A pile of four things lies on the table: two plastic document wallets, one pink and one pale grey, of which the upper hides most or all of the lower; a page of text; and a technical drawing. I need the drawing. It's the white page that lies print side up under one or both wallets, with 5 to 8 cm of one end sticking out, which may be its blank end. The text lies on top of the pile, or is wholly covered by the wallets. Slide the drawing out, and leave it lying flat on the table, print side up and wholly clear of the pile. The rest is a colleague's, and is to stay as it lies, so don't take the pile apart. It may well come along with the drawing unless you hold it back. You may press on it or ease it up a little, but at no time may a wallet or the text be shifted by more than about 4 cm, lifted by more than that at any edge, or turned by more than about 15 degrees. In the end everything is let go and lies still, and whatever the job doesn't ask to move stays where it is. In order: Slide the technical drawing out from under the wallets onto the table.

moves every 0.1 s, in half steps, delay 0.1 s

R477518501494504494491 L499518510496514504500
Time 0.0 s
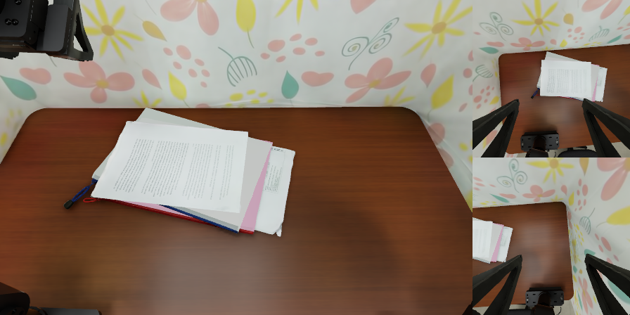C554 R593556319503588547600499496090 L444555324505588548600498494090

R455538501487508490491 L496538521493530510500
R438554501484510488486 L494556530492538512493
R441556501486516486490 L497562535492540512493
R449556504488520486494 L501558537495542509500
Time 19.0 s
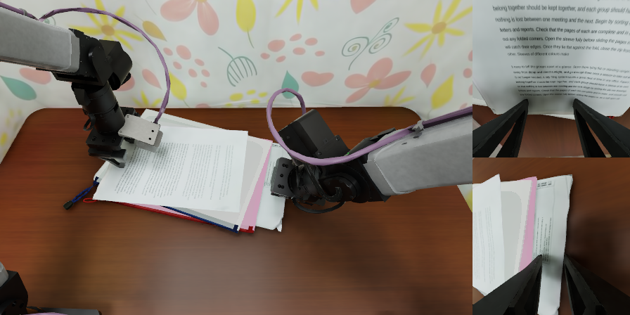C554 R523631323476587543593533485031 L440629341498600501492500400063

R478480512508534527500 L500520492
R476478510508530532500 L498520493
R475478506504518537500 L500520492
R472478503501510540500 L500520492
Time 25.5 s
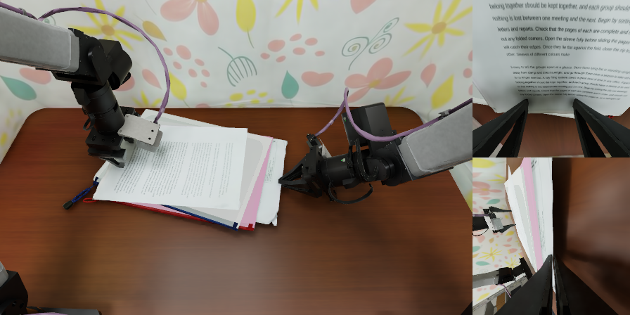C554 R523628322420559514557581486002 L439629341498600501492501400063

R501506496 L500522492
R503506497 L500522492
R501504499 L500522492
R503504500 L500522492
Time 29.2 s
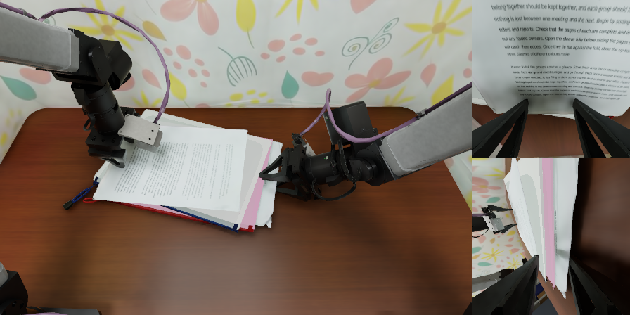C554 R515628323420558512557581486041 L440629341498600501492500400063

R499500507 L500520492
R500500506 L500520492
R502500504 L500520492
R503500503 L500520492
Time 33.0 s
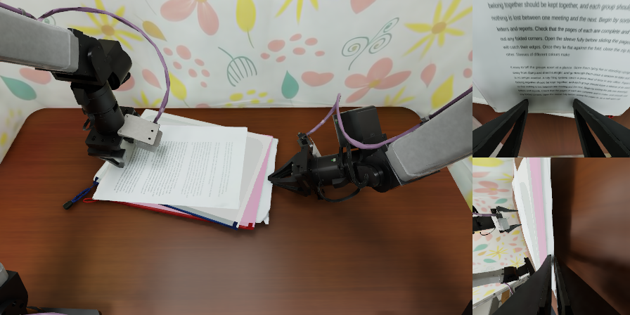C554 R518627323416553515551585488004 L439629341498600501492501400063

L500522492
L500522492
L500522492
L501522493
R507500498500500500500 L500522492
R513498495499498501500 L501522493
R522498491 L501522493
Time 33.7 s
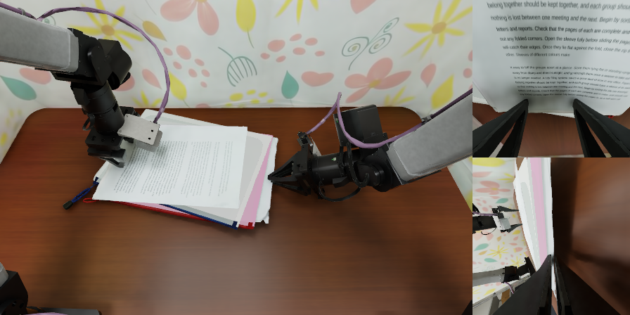C554 R518626323416552515551585488004 L439629341498600501492501400063

R531500482500494503500 L500522492
R548502476500494503500 L500522492
R557504472500492503500 L501522493
R570502464499492504500 L501522493
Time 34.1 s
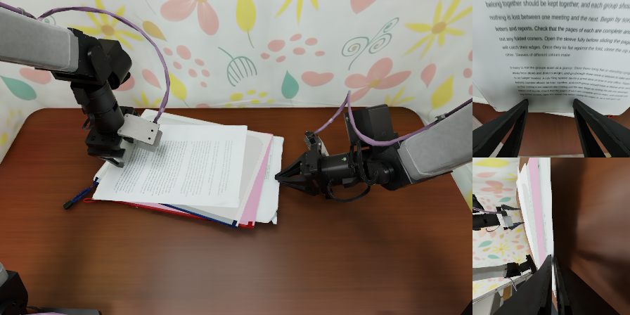C554 R524624322414550514549587490004 L439629341497600501492501400063

R580502457497492506500 L501522493
R558506459496492504500 L501524493
R560504460496492504500 L501524493
R566502457496492504500 L501524493
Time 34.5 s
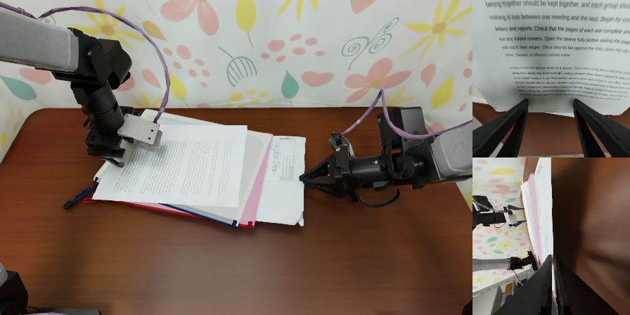C554 R534623320413547514546589492003 L439629341497600501492501400063

R554502463494494503500 L501524493
R557498466494496503500 L501522493
R553494468494494500500 L500522492
R550494468493494502500 L501522493
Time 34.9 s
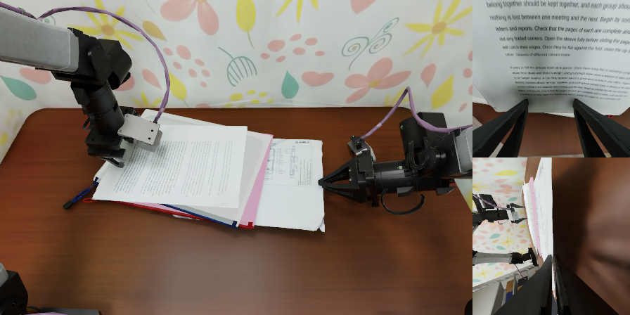C554 R544621318412545515544589492003 L439629341498600501492501400063

R546494472493496502500 L501522493
R538496472493496502500 L501522493
R531498474490498502500 L501522493
R525502477490498502500 L501522493
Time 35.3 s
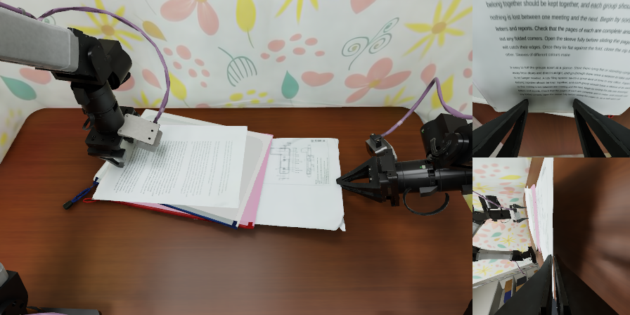C554 R551619317412545516544589494003 L439629341498600501492501400063

R516504477490498502500 L501522493
R514506483490498502500 L500522492
R514508486489500500500 L501522493
R515508490489500500500 L501522493
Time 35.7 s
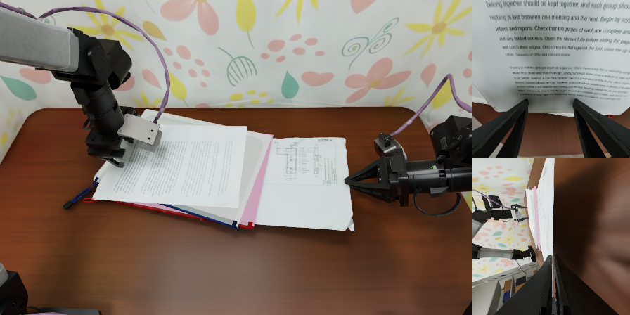C554 R554618317412544517544590495003 L439629341498600501492501400063

R518510493489502500500 L501522493
R518512493489502500500 L500522492
R512516490486502500500 L501522493
R507518487486500500500 L501522493
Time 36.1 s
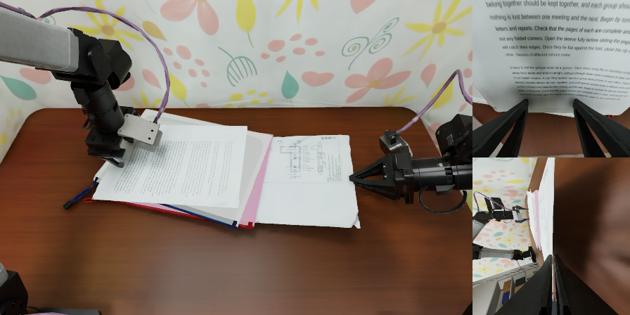C554 R556617318412544518544590495003 L439629341498600501492501400063

R505518486486500500504 L501522493
R505518486486500500500 L501522493
R505518486486500500500 L501522493
R503516486487500499500 L501522493
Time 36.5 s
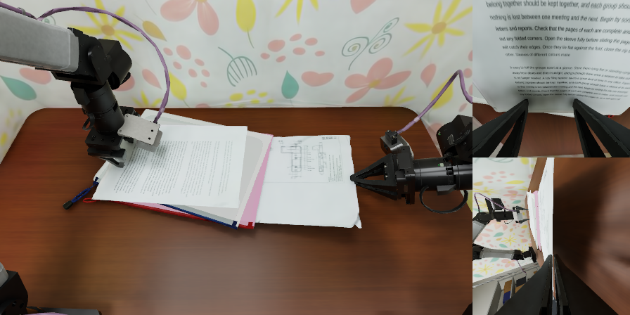C554 R556618318412544518543590493002 L439629341498600501492501400063

R501512487490500499500 L500522492
R500508489494498497500 L501522493
R500508489494498497500 L500522492
R498508490 L500522492
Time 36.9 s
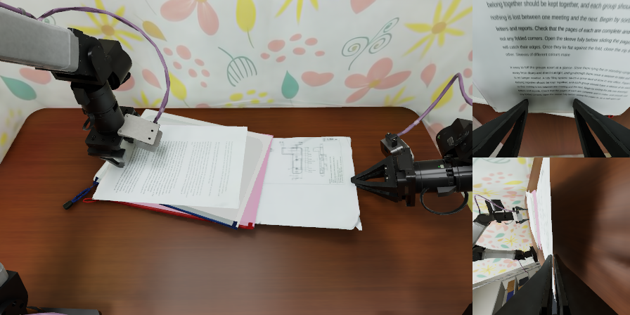C554 R557618317412544517543590491002 L439629341498600501492501400063

R498506493 L500522492
R500506494 L501522493
R501504496 L500522492
R500504497 L500522492
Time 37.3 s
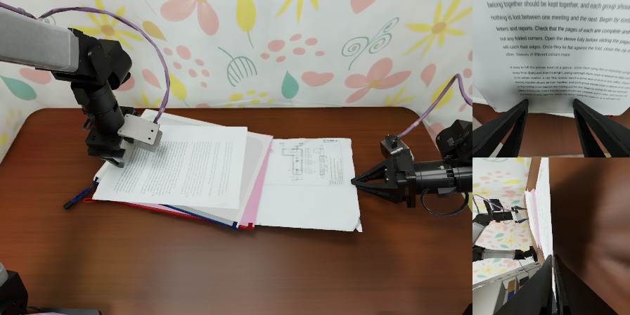C554 R557619317412545516544590490002 L439629341498600501492501400063

L500522492
L500522492
L501522493
R496500504500500503508 L500522492
R490500510502502504500 L500522492
R483500512503502508514 L500522492
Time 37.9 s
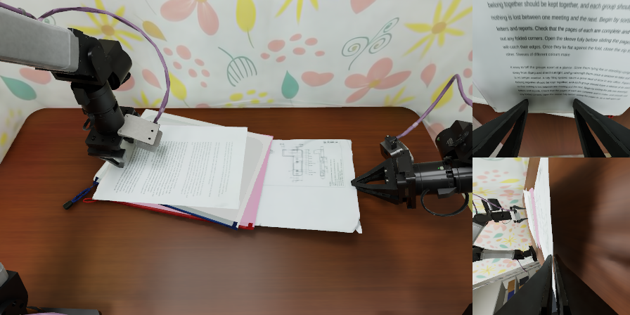C554 R557620316412545515544589489003 L439629341498600501492501400063

R476496516506502511507 L501522493
R469494518507502515508 L501522493
R468490519507502518500 L500522492
R469484521507502518500 L500522492
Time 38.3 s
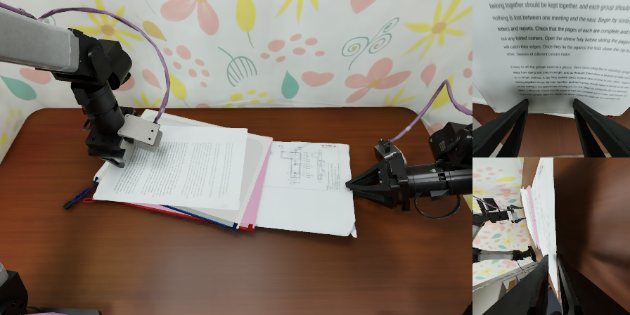C554 R554622316412546514545589488015 L439629341498600501492501400063

R474480519510502518500 L500520492
R473478516510502518500 L500520492
R479482513509502517495 L500520492
R483484512509500514495 L500520492
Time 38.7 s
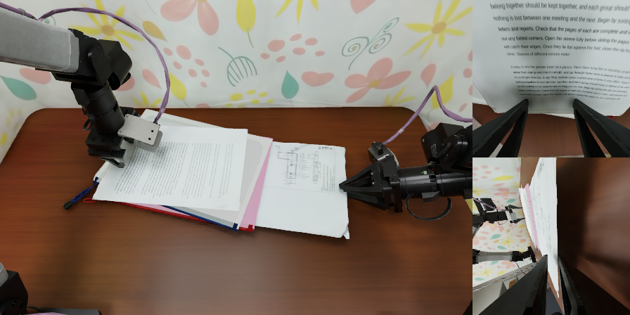C554 R552624316412546514545589487014 L439629341498600501492501400063

R488484513509500514495 L500520492
R488482513509500514495 L500520492
R488480513509500514495 L500520492
R489478514510500512495 L500520492
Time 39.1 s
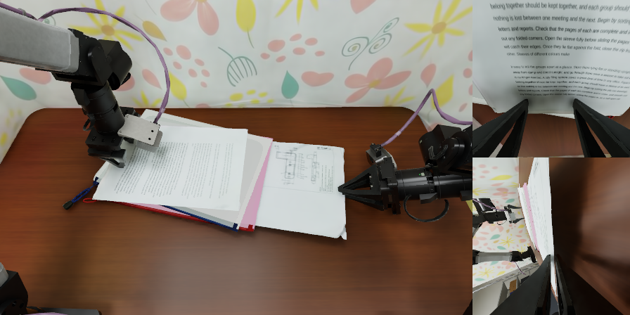C554 R552625316412546514544589487005 L439629341498600501492501400063

R489476514510500512495 L500520492
R489478514510500512500 L500520492
R490480513509500511500 L500520492
R490480513509502511508 L500520492
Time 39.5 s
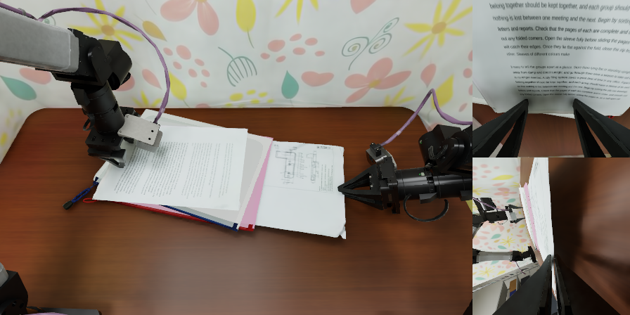C554 R552624316412544514543589488004 L439629341498600501492501400063

R493482510506502508500 L500520492
R495486509504502507500 L500522492
R496488504503500506500 L500522492
R499490501 L500522492
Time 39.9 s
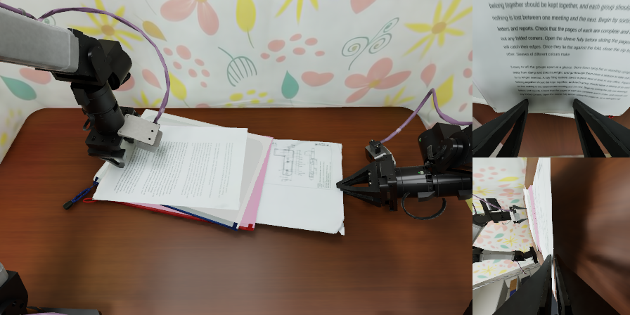C554 R551623317410541516540591490004 L439629341498600501492501400063

R499492501 L501522493
R500496500 L500522492
L500522492
L500522492
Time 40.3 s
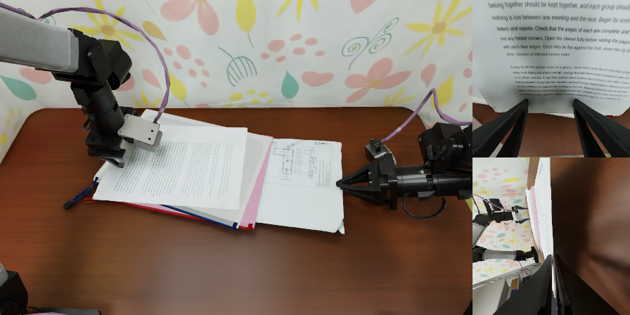C554 R551622317410540516539591490004 L439629341498600501492501400063

R510496493 L500522492
R518494487499498499500 L500522492
R533490479494496494500 L500522492
R547486473493496490500 L500522492
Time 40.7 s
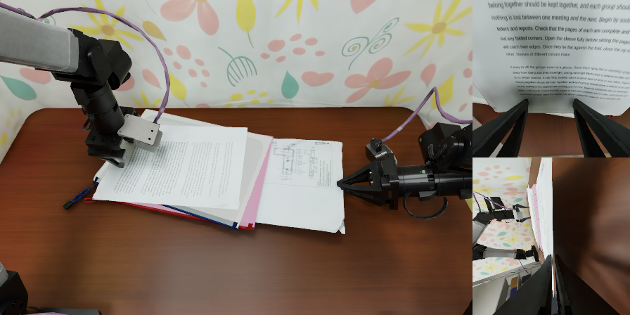C554 R552621317409539515539592492004 L439629341498600501492501400063

R562480470490496482500 L500522492
R570478462485496475500 L501522493
R573466459481496465500 L501522493
R571458457478494459500 L501522493
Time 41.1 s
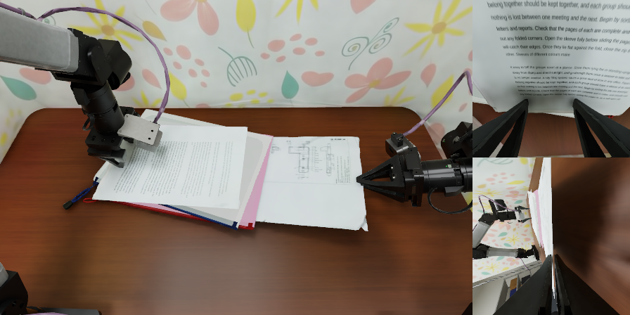C554 R561615316412545517544589490003 L439629341498600501492501400063

R551474458478494468500 L501522493
R544468459475494465500 L501522493
R540462458472498465500 L501522493
R537462464474498467500 L501522493
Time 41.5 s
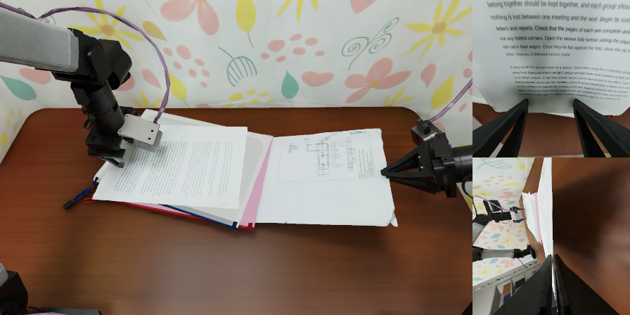C554 R567606315419556514555583488003 L439629341498600501492501400063

R537452467475498462500 L500522492
R537450467475500460500 L501522493
R532464470477500467500 L501522493
R536462471481500465500 L498512493
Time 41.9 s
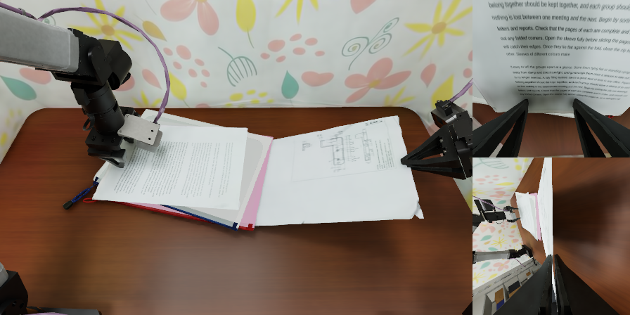C554 R571595314428568514567573487003 L439629341498600501492501400063

R538462472479500464500 L497502494499498501500
R540460475481498462500 L498486493497498500500
R541458478485498464500 L500472492
R535472481487500468500 L527458487496498490500
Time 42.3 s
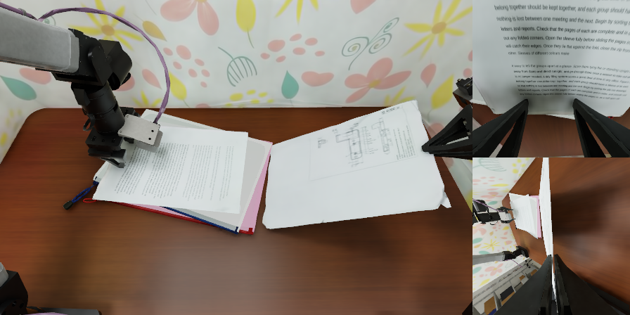C554 R575587314437577513575564486003 L440629341498600501492500400063

R529486484488500475500 L553444482494498480500
R524498484488500480500 L553446485497498480500
R522506485488500483500 L570440490499500475500
R521510487490502485500 L582436498504498473500
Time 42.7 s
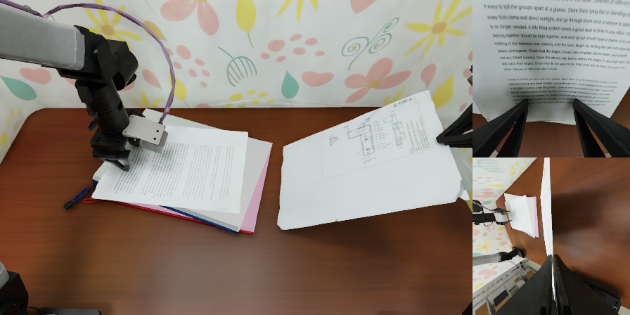C554 R576583314441580512579560486003 L445628337503600494492494400063

R520510488491502486507 L591430504506498470500
R520510488491500486500 L601430508511500469500
R518510490491500486500 L602430512513498466500
R518510490493500487500 L606432513512498464500
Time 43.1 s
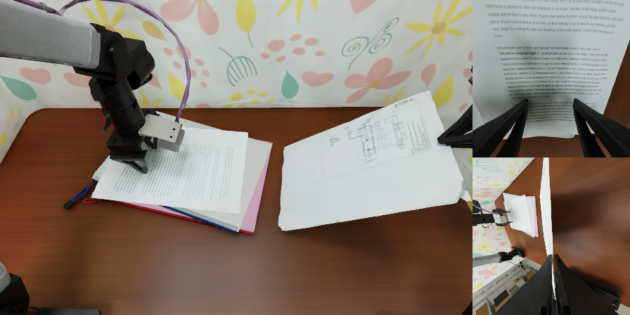C554 R577583313442581511579559485003 L458625334513599491490492401063

R514510491493500490500 L578436519513498471500
R513510493494500492500 L583440524515498470500
R510508496496500493500 L590444519513498469500
R506506497 L604446516513498466500
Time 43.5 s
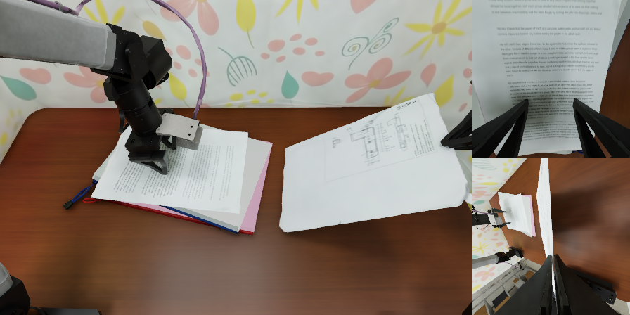C554 R578584313445583510581556484003 L468623333522597490490492401063

R504504498 L616446514513500463500
L616448517512500462500
L615450519510500460500
L616456517510500460500
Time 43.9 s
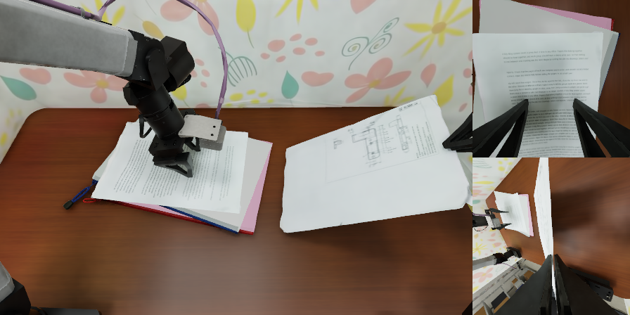C554 R579585312446584509582554483003 L483621331534594490487494401063

L616464514508500460500
L616466511508500460500
L616468511508500460500
L619468511508502460500
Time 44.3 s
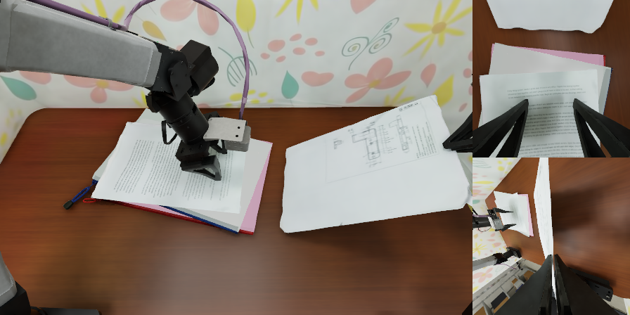C554 R579585312446584509582554483003 L497622328545589488486494401063

L616470511508502460500
L613482509506502462500
L612486510506502462500
L595484513506502464500
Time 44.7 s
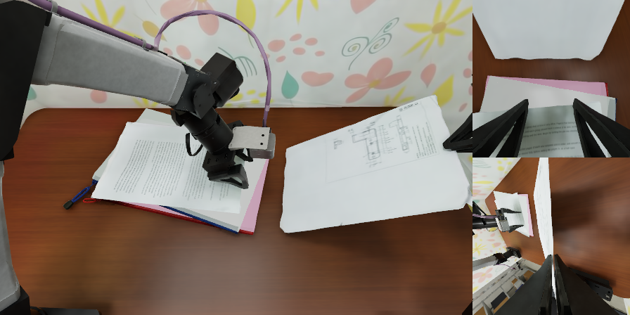C554 R579585312446584509582554483003 L511625325554583486483494402063

L582490515509500473500
L570492520511500480500
L560492518511500486500
L544502515510502490500
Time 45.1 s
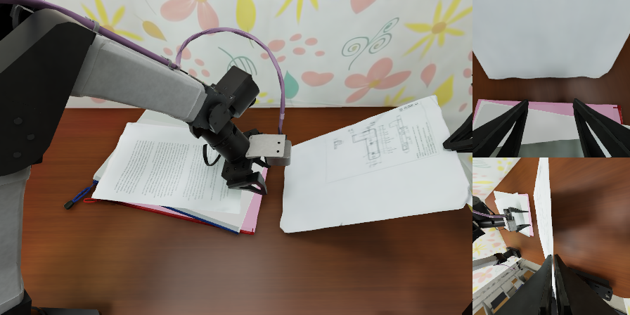C554 R579585312447584509582554483003 L519629324559580486482495402063

L526502516508500491500
L516502518507498493500
L512504517506498494500
L506508514506498497500
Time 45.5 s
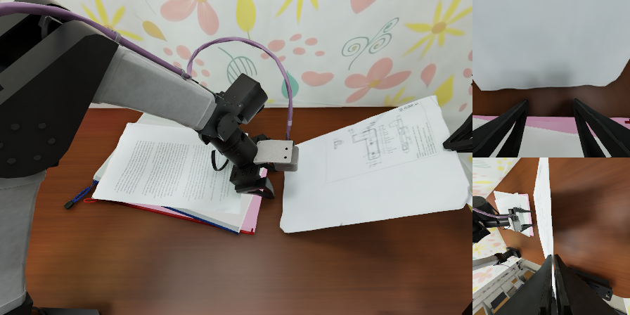C554 R579585312447584509582554483003 L522631324560578486481497402063

L500512511
L496516510503498500500
L493522507502498504500
L490524504
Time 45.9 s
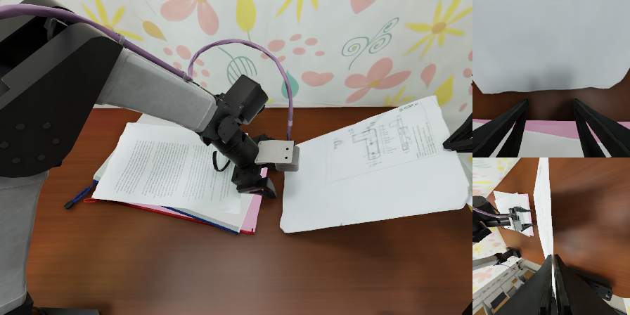C554 R579585312447584509582554483003 L523631324562577486481498402063

L492524503500498506500
L489524503500496506500
L489524503499496507500
L487524502499496507500
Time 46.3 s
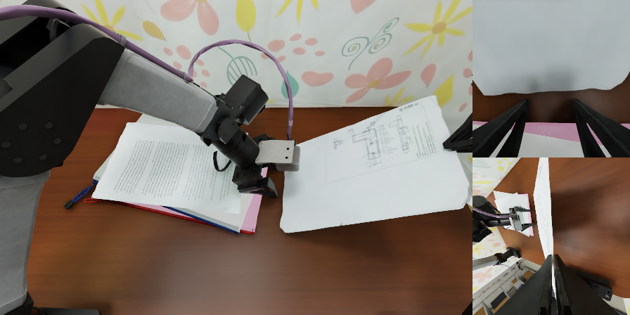C554 R579585312447584509582554483003 L523631325563577487480499402063

L486524503499496507500
L486524503499496507500
L486524500497496509500
L487522499497498509500
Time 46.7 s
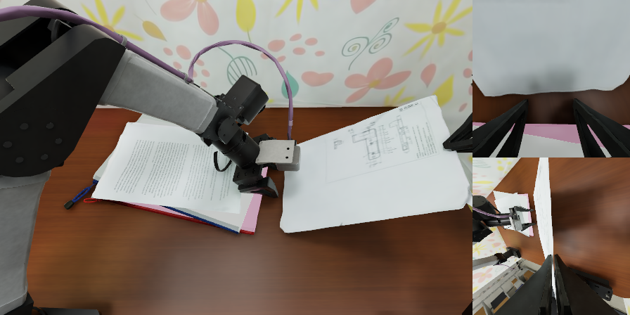C554 R579585312447584509582554483003 L524631325563576487480500402063

L487520499499498507500
L487520499499498507500
L487520499499498507500
L487520499499498507500
L487520499499498507500
L487520499499498507500
L487520499499498507500
L487520499499498507500
L487520499499498507500
R497504506503500500500 L487520499499498507500
R496508510 L487520499499498507500
R497520511504500498500 L487520499499498507500
R496530510504500496500 L487520499499498507500
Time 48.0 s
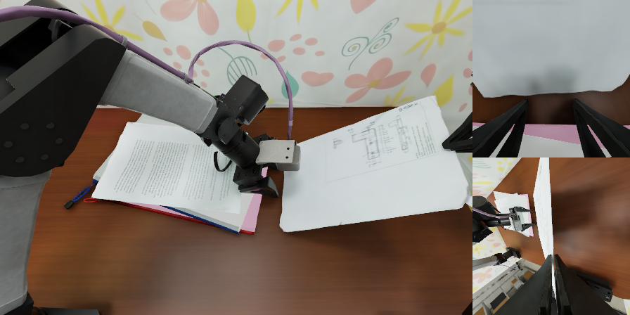C554 R579586313446584510582554484003 L524631325563576487480500402063

R504544507503500494514 L487520499499498507500
R514552505503498491509 L487520499499498507500
R524560507504500490517 L487520499499498507500
R528566508504500490510 L487520499499498507500
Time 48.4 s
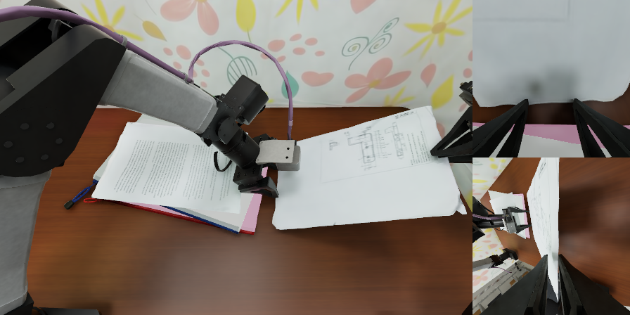C554 R580593313448585509584552484018 L524631325563576487480500402063

R527574506505500489520 L487520499499498507500
R531576508505500486514 L487520499499498507500
R531580508505500486521 L487520499499498507500
R531580511505500486513 L487520499499498507500
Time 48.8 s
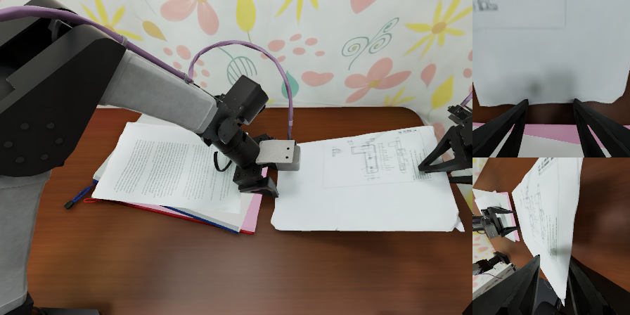C554 R583606312452587508586549483043 L524631325563576487480500402063

R526582511505502486519 L487520499499498507500
R521574512505502486513 L487520499499498507500
R517552514505502489507 L487520499499498507500
R512542514505502489509 L487520499499498507500
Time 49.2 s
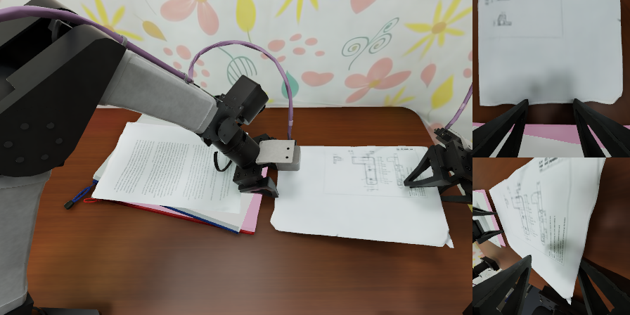C554 R585618311455589507588545483062 L524631325563576487480500402063

R509538511504502490508 L487520499499498507500
R504538504500504492505 L487520499499498507500
R502530504498502493500 L487520499499498507500
R500524503500502494505 L487520499499498507500
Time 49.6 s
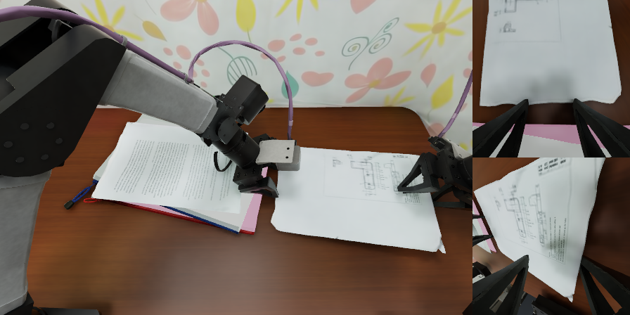C554 R586624311459591508589542483070 L524631325563576487480500402063

R500520503498502496500 L487520499499498507500
R499520499 L487520499499498507500
R499520499496500496500 L487520499499498507500
R497514497 L487520499499498507500
